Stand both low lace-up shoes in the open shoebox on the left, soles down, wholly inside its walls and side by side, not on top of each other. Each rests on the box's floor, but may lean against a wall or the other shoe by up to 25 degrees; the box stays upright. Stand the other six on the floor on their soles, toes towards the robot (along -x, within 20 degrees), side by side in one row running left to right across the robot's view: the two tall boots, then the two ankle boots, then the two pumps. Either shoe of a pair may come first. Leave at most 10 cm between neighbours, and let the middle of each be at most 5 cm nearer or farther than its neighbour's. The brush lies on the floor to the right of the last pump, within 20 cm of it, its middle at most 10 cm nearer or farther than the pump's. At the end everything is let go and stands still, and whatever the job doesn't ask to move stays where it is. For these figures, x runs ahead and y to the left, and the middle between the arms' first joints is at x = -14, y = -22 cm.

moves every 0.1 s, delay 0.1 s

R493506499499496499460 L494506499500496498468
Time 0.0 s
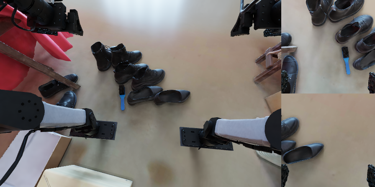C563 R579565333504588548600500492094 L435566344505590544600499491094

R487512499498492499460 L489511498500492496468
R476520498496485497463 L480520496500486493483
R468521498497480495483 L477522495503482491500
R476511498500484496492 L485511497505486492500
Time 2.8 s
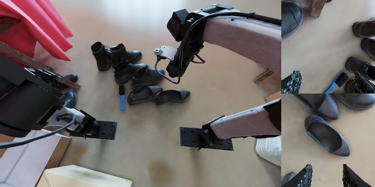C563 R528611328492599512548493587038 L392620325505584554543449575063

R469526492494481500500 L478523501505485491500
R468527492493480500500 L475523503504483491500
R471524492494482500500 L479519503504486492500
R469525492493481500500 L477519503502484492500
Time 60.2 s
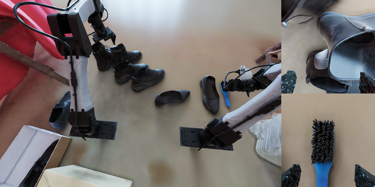C563 R631663340506591542600497492065 L445631396510599501584491554075

L502523509505498500500
L502525507504498501500
L503530503
L503527502
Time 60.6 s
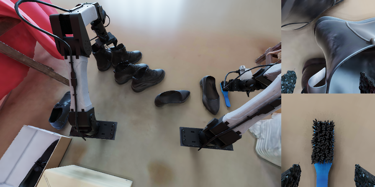C563 R631663340506591542600497492065 L445639398511599504584489553075

L503525501
L502522499
L501519497
L500515496
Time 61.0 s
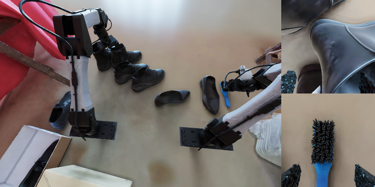C563 R631663340506591542600497492065 L446645400511599506584487553075

L500511494498498501500
L500509493497498501500
L500509492497498501500
L500508493497498501460
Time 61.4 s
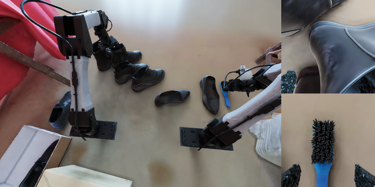C563 R631663340506591542600497492065 L446646400511599507584487553075

L500508492497498501460
L500506493497499501460
L500504495498499501464
L499501498499500501473
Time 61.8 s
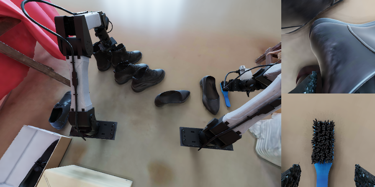C563 R631663340506591542600497492065 L446648399509599505583489554021

L501502500500499498487
L503501502501499496489
L504501503501499496489
L504501503501499496490
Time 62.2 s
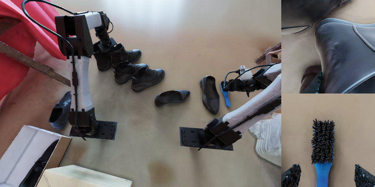C563 R631663340506591542600497492065 L445648398506600504584493554011

L505493502501500496490
L505484502501500496490
L505471502501500496490
L505458502501500496490
L505448503502500496490
L504441503502501497490
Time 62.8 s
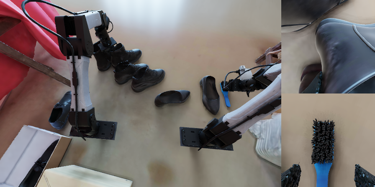C563 R631663340506591542600497492065 L446646398508600503583492555011

L501448504503501499490
L500457504504501500490
L499468502503501500490
L498471500
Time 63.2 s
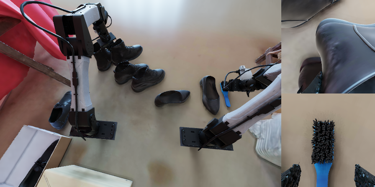C563 R631663340506591542600497492065 L447640398510599502583490555011

L498471502503501500490
L499471504504501500490
L499473506505501500490
L500477506505501500490
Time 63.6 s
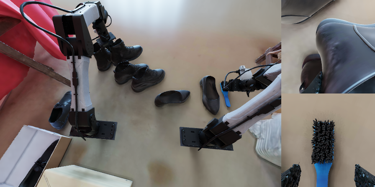C563 R631663340506591542600497492065 L447638397510600501583492555011

L499482504504501500490
L499484502503501500490
L500486502503501500490
L500487503504501500490
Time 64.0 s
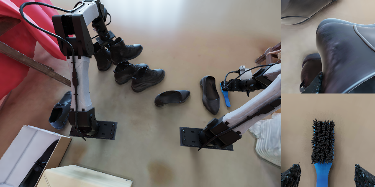C563 R631663340506591542600497492065 L447636398510600501583491555011

L500488504504501500490
L500490504504501500490
L500496503
L500502501
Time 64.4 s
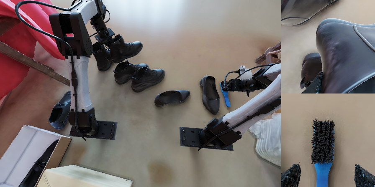C563 R631663340506591542600497492065 L447632398510599504583489554011

L500507499
L500507499
L500507499
R492497499499496501528 L500496497501503501490
R484493497498491501528 L500485495503506502490
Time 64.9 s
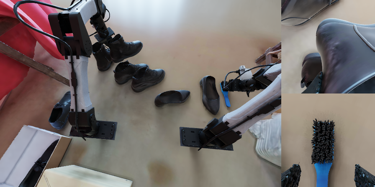C563 R631663340506591542600497492072 L447632398510599504584489554011

R472486495496485499514 L500471492506512504490
R463480495496480498500 L499458491511517505490
R468483498497482498500 L498464496510514504490
R465488499496480496500 L498467497511517505490
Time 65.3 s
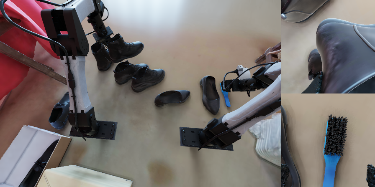C563 R625659338502592540600496503093 L446625394510599506589489545010

R461493495494479495500 L498474497511519505490
R466497495494483495500 L498486495507516505490
R464496495494481495500 L497484494507518505490
R465497495494480494500 L496481497509519505490
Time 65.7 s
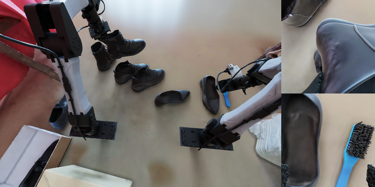C563 R613656338498593537597494521093 L446616391510599513595487529010

R471498494495483495500 L496485497508516504490
R467498494495481496500 L495483497509518504490
R465497492494480496500 L494482498510520503490
R470499493494483496500 L495488500508516502490
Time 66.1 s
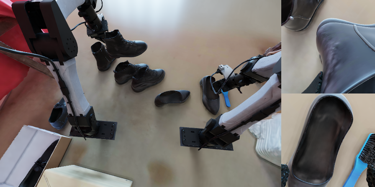C563 R603654336495594533592491538093 L446611387510598516599489510010

R466498492494481496500 L493488499508517501490
R464498490493479496500 L492489498508519500490
R470499490494483497500 L494493499506516499490
R467498490494481497500 L494493498506518499491
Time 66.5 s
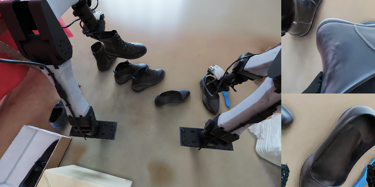C563 R592653335492595529582490556093 L444607384511597520599491491010

R465498489493480496500 L495493497506520498490
R470499489494483496500 L497496497504517498491
R467498488493481496500 L496497496504519498491
R466498487493481496500 L495498494503521498491
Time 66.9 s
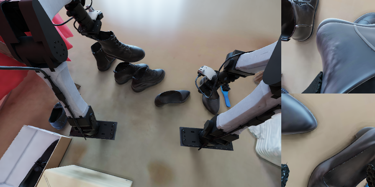C563 R582651334489596524571490570093 L442604383514597522596493473010

R472499488493484496500 L497500494502517497491
R468499487493482496500 L496501492501518497491
R467499485493481495500 L495503489500521498491
R472500487494483495500 L498504489499517497491
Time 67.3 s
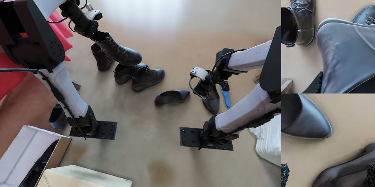C563 R572650332488597519557491582093 L439603382517596523590495456010

R469499486494482495500 L497506486498519497491
R468498486493481494500 L496508483497521497491
R474499487494484495500 L499508483496517497491
R471497487494482494500 L497510481495518497491
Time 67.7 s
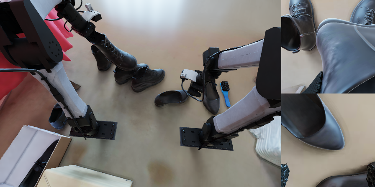C563 R561649330488598513539492592093 L436603381520595524579499439010

R470495490495482493500 L497512479494520498491
R476495492496484494500 L499511480493517497491
R472494495497483494500 L497514478492518497491
R471492497498482493500 L496517477492520498491
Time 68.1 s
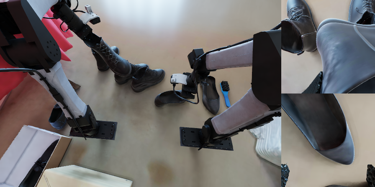C563 R551649325490599507522496598093 L433603380521595522567503426010

R475493499498484494500 L498517479491516497491
R471494497498482494500 L497521477490518498491
R471495495497481492500 L496525476489520498491
R477498495497484493500 L498525477488516498491
